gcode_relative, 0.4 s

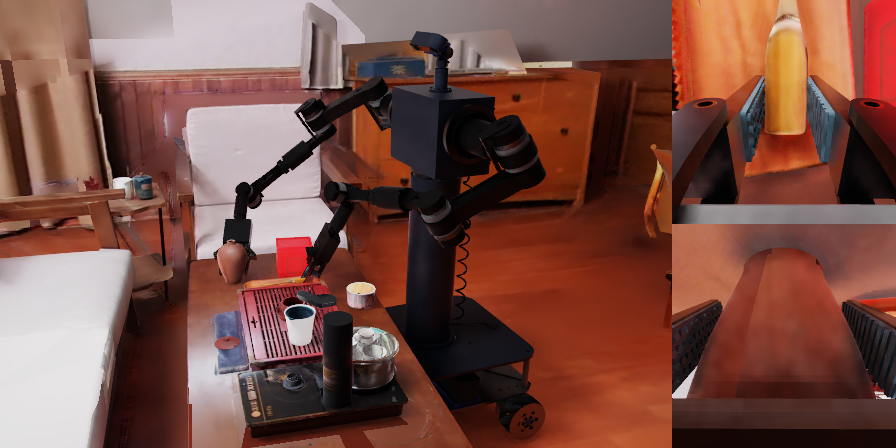R 605 -266 33, 29 74 -61, -93 36 0, 76. L 387 -138 28, 37 -27 -89, -19 -96 21, 26. Camera 945 1679 919, -32 -88 -34, -94 34 0

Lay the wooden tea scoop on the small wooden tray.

T1 G91 G1 X1.4 Y2.3 Z2.9 A0.3 B-0.3 C0.0 S84.4
T2 G91 G1 X-0.3 Y-1.1 Z0.0 A0.1 B0.0 C-0.5 S37.1
